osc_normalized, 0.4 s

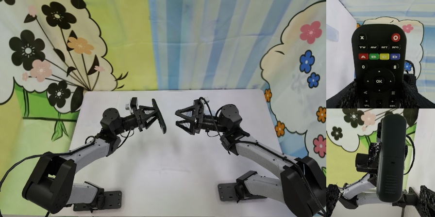R 249 -50 249, 24 97 -3, 4 -4 -100, 94. L 295 37 224, 35 -94 -4, 3 -3 100, 47. Camera -91 15 898, 52 -1 -86, -6 -100 -3

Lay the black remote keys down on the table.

[0.000, 0.000, 0.003, 0.002, -0.004, 0.000, -1.00, 0.008, 0.010, 0.004, -0.003, -0.001, 0.005, 0.24]
